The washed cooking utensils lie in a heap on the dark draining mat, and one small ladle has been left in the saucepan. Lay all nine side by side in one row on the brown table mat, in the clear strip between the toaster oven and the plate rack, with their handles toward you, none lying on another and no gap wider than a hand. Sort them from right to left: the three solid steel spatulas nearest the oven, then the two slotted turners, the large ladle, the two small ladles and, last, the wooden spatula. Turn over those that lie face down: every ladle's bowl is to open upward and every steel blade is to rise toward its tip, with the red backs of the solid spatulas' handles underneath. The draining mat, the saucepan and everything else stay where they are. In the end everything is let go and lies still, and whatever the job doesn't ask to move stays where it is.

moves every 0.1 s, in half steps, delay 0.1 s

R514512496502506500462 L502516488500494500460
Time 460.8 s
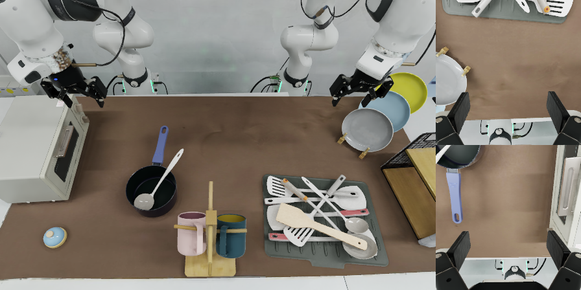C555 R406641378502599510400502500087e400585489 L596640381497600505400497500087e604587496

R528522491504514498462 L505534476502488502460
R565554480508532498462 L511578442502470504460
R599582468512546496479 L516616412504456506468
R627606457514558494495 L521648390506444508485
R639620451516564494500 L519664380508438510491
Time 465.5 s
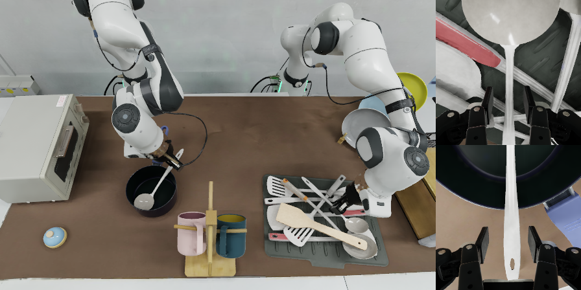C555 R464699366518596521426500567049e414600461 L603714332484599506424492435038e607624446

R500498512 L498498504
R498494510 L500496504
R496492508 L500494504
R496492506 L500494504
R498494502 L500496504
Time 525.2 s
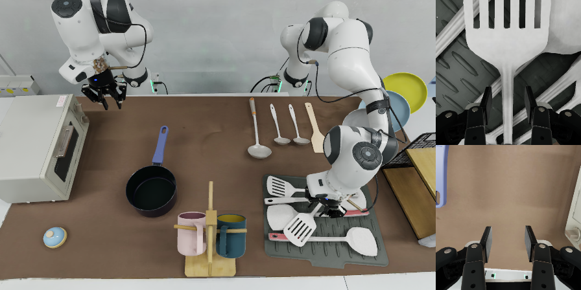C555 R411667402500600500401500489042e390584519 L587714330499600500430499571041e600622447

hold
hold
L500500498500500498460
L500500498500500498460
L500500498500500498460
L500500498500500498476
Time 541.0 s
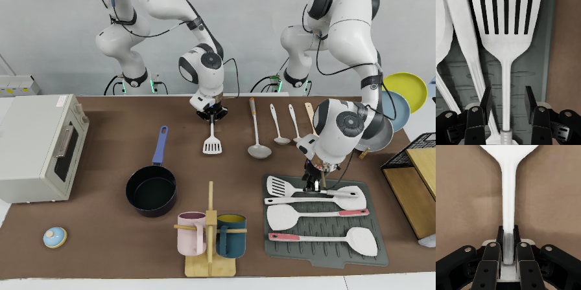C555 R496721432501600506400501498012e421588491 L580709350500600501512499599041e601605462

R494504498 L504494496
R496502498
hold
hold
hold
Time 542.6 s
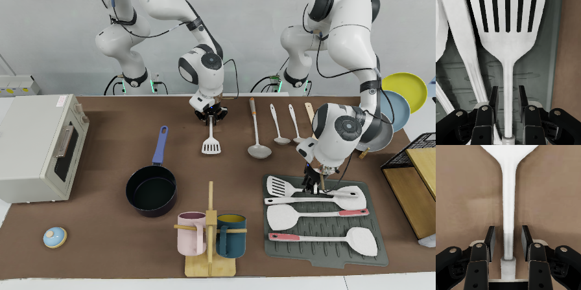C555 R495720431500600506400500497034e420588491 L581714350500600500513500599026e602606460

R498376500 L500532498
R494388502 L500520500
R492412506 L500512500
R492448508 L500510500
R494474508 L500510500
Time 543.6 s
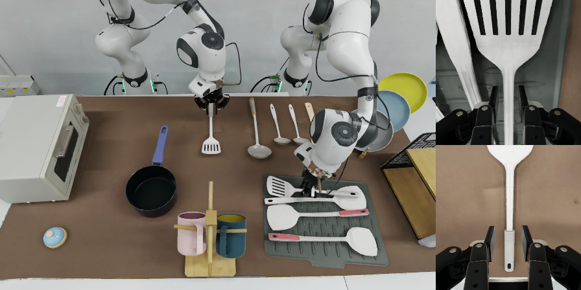C555 R496702431500600506400500498034e413585497 L581719350499600500513500599026e602608459

R496494504
R496494504
R496494504
R496496504
R496498504
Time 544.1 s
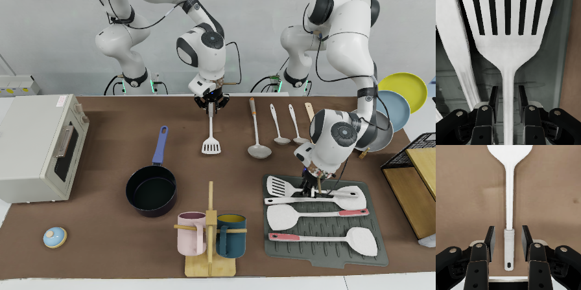C555 R495701431500600506400500498034e413585497 L581719350499600500513500599026e602608459

R496502504
R498502502
hold
hold
hold
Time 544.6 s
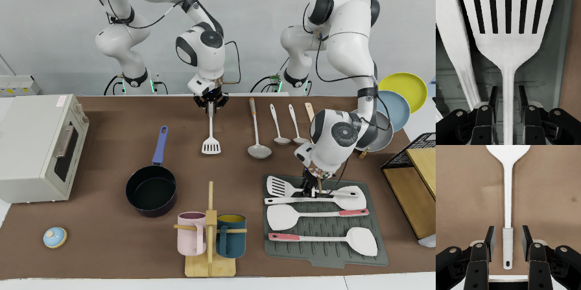C555 R495701431500600506400500498034e412585498 L581719350499600500513500599026e602608459

R486494494 L498498500500500498474
R470488487 L498498500500500498474
R429470474498498500500 L498498500500500500474
R391454463498494500500 L496498500500500500487
R359440455498492498500 L498500500500500500486
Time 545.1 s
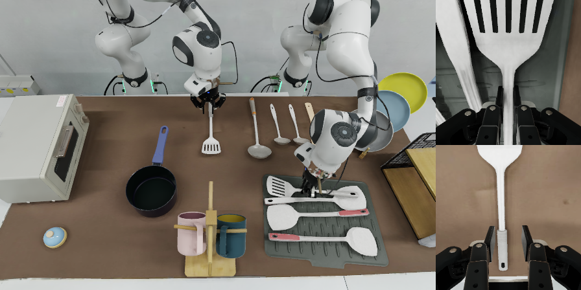C555 R490700429499600505400499498034e410584499 L581719350500600500513500599013e602608459

R341430452498492498500 L498500500500500500486
R335428456498492496500 L498492500
R339428458498492496500 L500486500
R343432458498492496500 L502452506
R345434458496492498500 L504422516
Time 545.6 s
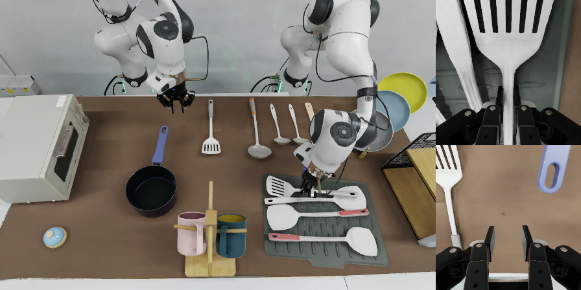C555 R460687418499600503400499495034e396583509 L581719349500600499513501599013e602607459

R347436456498492498500 L507408536
R349436454498492498500 L507406556
R353438453498492498500 L505432552
R357436451498492498500 L503462548
R379440453498492498500 L499486538
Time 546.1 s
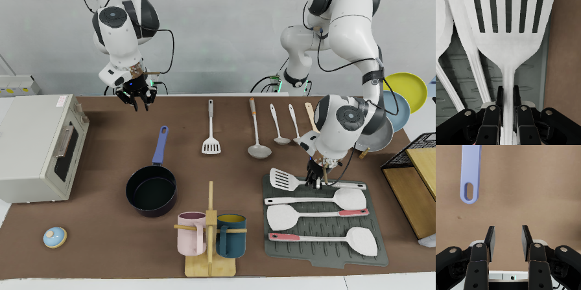C555 R429675409499600501400499493034e388584518 L582705351502600498513502599013e602603464

R397446458500492498500 L499500532504500504490
R429458466500494498500 L497502526504500504490
R453470473502494498500 L497500524
R476482481 L498496520
R490488486 L498492514
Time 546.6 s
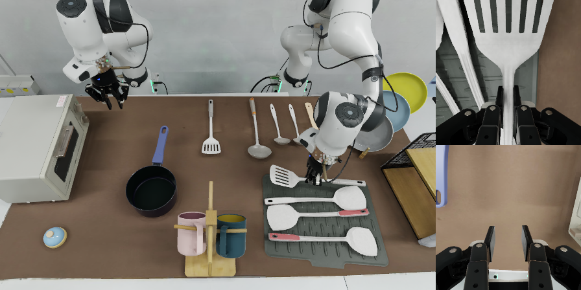C555 R412668404501600499400500491034e385585521 L582706354502600499513500599013e602601466

R496492488 L498492510
R496494488 L498494504
R496494488 L496498502
R496494488 L496502498
R498494488 L498504496
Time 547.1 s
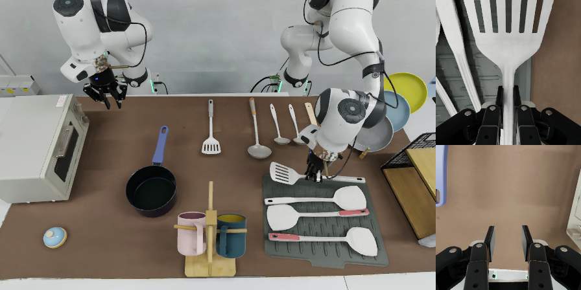C555 R411667404501600499401501490034e385585520 L582704356501600500512500599013e602600468

R500498488 L498504496
R504502490 L500502496
R506506492 L500502496
R506506494 L500502496
R504504496 L500502496
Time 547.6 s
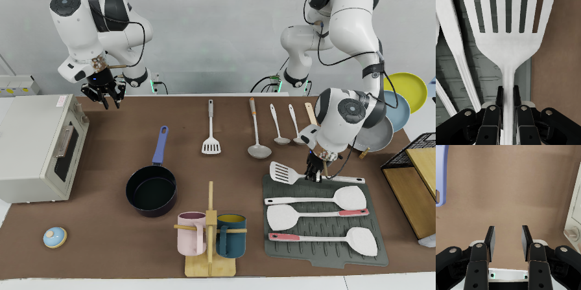C555 R411666403501600500401501489034e385585519 L582704356500600500513500599013e602600468

L498502496
L498502496
R500496504 L498502496
R500498504 L498502496
R500498504 L498502496
R502498504 L498502496
R502498504 L500502496
R502498504 L500502496
R502498504 L500502496
R502498504 L500500494
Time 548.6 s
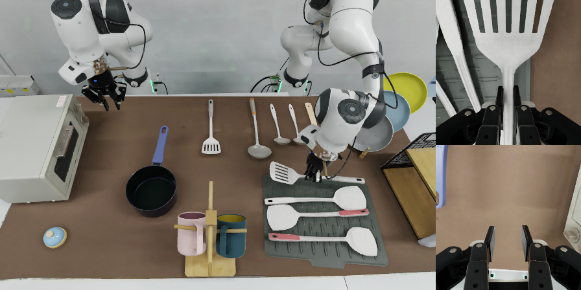C555 R411667402500600501401500489034e386584518 L582705356500600500513500599013e602600468

R502498504 L500500494
R502498504 L500498496
R502498504 L500500496
R502498504
R502498504
R502500504
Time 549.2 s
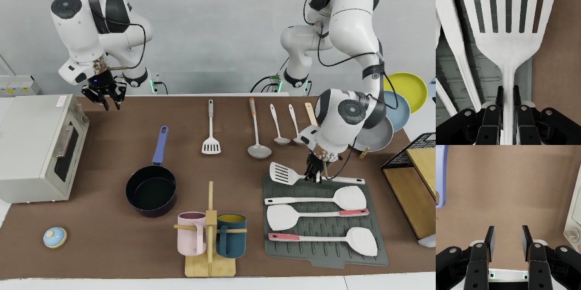C555 R411667402500600500401500489034e386585518 L582705356500600500513500599013e602600468

R502500504
R502502504
R502504504 L488498514500490500490
R502504502 L475498525500480502490
R502504502 L443496561498452502490
L414496594498432502490
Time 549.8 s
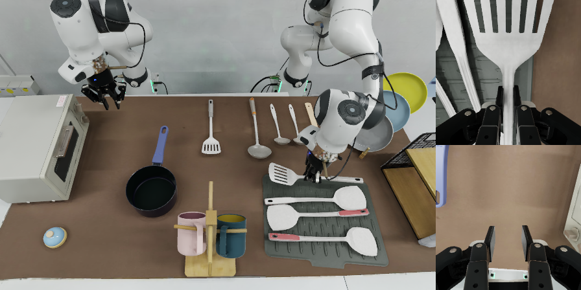C555 R411666402500600500401500489034e386585518 L580705356499600500507500600013e602600469

L393492628496416502490
L386484649496408500490
L390480659496404500490
L398478662496402500490
L402482658494402502490
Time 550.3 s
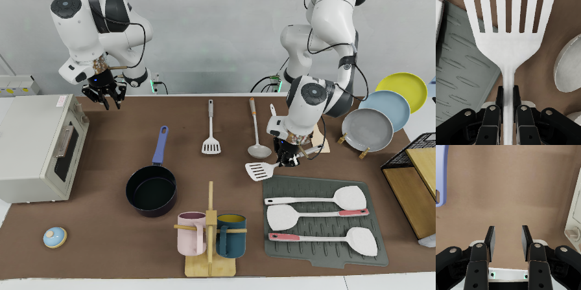C555 R411667403501600501401501489034e386585518 L557705373497600498455501589013e597594479

L406486656494402502490
L406488652494402502490
L408490650494400502490
L409490646494402502490
L413492642494404500490
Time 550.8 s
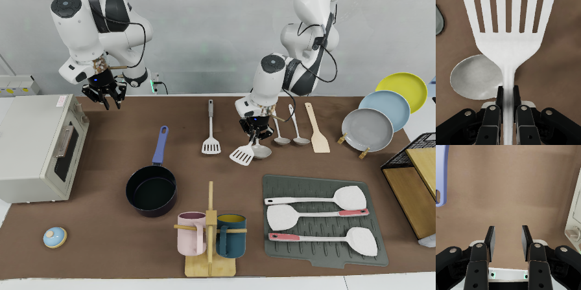C555 R411667403501600501401501489034e386585518 L533704398497600495411499545013e593589493

L431512622494418500490
L448532603492432498490
L478566570492456496490
L499592544492476494490
L511592524494490494490
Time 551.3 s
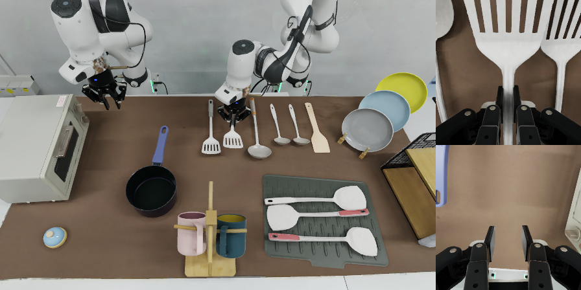C555 R411667403501600500401501489034e386585518 L517708418497600493400497501013e591588499

L512586512496494494490
L510562508498498494490
L510540504496498494490
L512520502496500494490
L514508502494500494490
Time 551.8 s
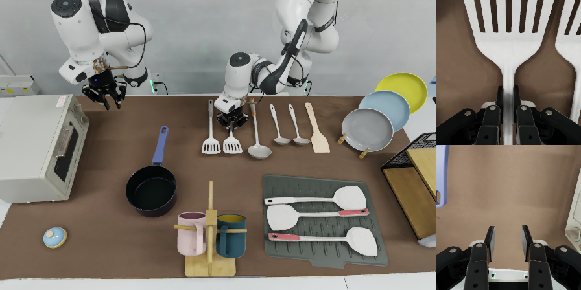C555 R411667402501600500401501489034e386585518 L516720420498600494400498498013e589590493

L514502500494500494490
L514502500494500494490
L514502500494498494490
L514502500494498494490
L512502502496500496490
L512502504
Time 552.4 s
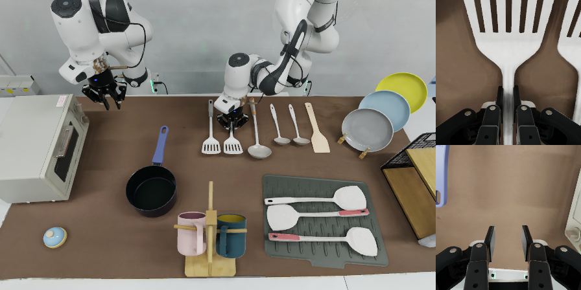C555 R411667402501600500401501489034e386585518 L517720420499600492400499497013e589590492

L510502506
L508502504
L506498504
L502496502
L502494500
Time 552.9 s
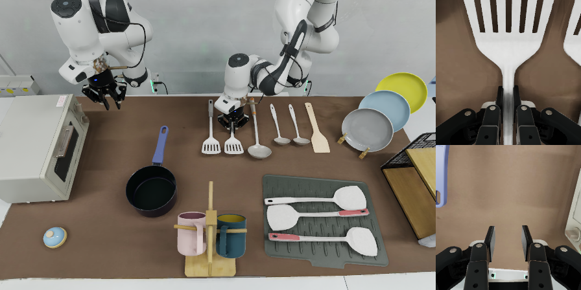C555 R411667402501600500401501489034e386585518 L518721420500600492400500498013e588590493

L502494500
L502494500
L502496502
hold
hold
hold
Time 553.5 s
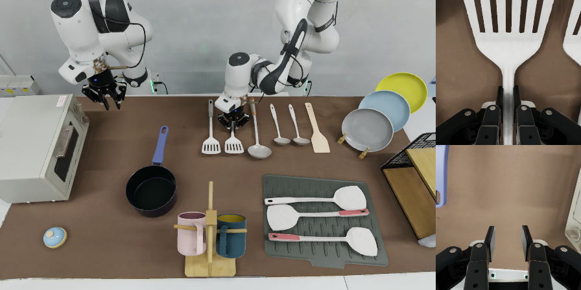C555 R411667402501600500401501489034e386585518 L518721420500600491400500498013e589590493

hold
hold
L498502500500500500530
L498502500500500500530
L498502500500500500530
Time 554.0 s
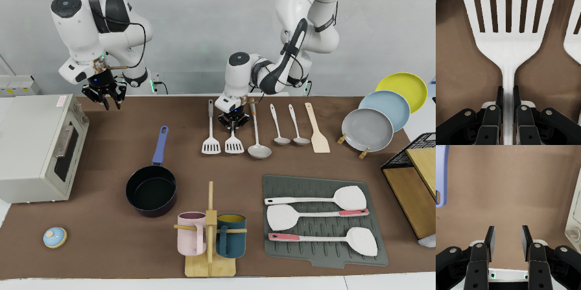C555 R411667402501600500401501489034e386585518 L518721420500600491400500498017e589590494

L500502500500500500521
L500502500500500500508
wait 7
L500498498
L500494498
L500462498
L500428500
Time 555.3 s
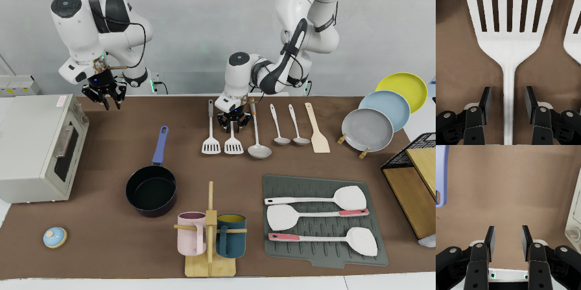C555 R411667402501600500401501489034e386585518 L518721420500600491400500498043e589590494

L512400488500490500500
L522382481504484502500
L547394457506468504500
L566414436508456504500
L590448408508438506500
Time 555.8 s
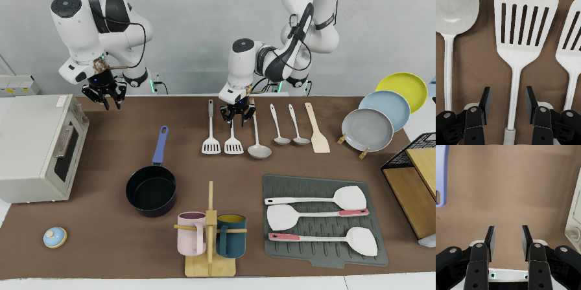C555 R411667402501600500401501489034e386585518 L523705415502599488401500487043e592587502

L601472390510426508500
L605488378512418510500
L605496370514416510500
L599502364514414512500
L595506360514414512500
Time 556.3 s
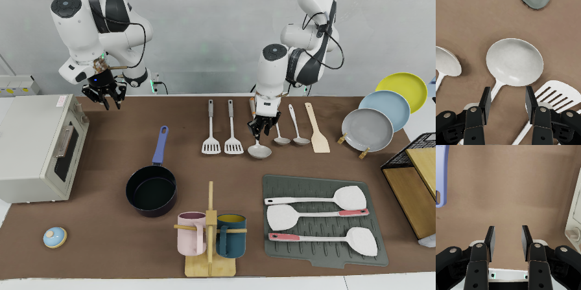C555 R411667402501600500401501489034e386585518 L546698394504599490419497442043e596588498

L595508356514414512500
L595508354514414512500
L598508352512414512500
L596506352512414512500
L591514356512420512500
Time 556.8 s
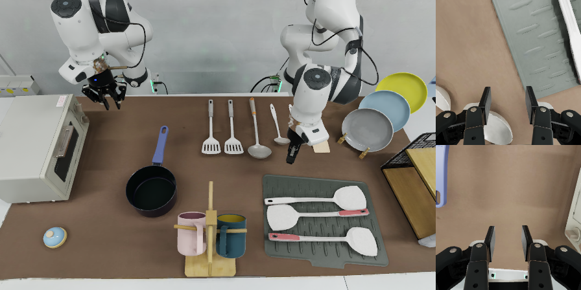C555 R411667402501600500401501489034e386585518 L570697369505600494464496407043e598593482

L587520358510428514500
L571544374510448514500
L559566387508466512500
L534568415508482512500
L516562434508492512500
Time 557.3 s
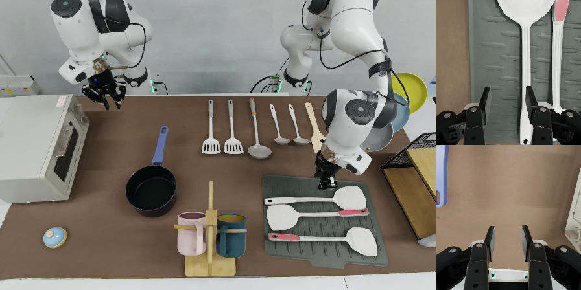C555 R411667402501600500401501489034e386585518 L590702347505600496501496400043e601602465

L497538458506496512500
L489518474506498512500
L484504486506500512500
L484500492506500510500
L486502494506500510500
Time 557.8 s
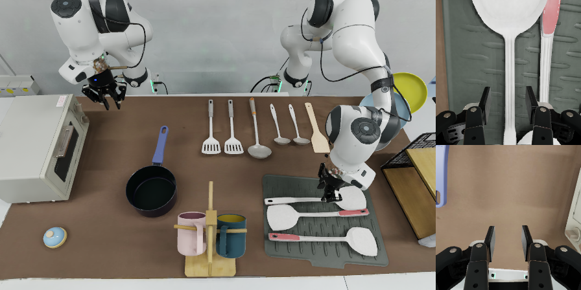C555 R411667402501600500401501489034e386585518 L593707341504600497503497400043e601608458

L486504496506500510500
L488508494504502510500
L492508494502502506500
L498508494
L498504498
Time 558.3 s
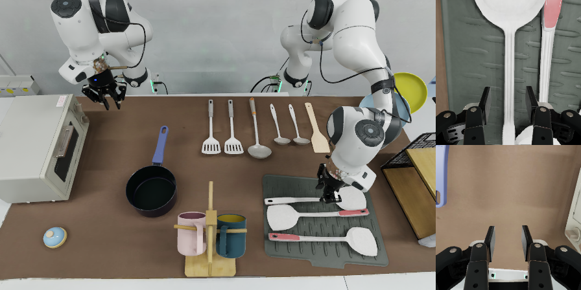C555 R411667402501600500401501489034e386585518 L591708341500600499504499400043e602609457

hold
L498496502
L498496502
L500496504
L500496504
L500498504
L500498504
L500498504
L500498504
L500498504
L502498504
L502510504
L502522504
L500540504
